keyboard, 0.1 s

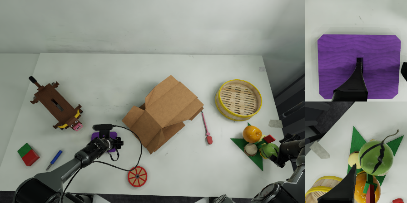R 516 821 150, 7 99 13, -66 14 -74, 84. L -219 923 213, -1 95 31, 100 -1 4, 67. Camera 943, -1 91 43, 100 2 0

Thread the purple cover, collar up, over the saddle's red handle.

R> x1 L> r2 w1 x2
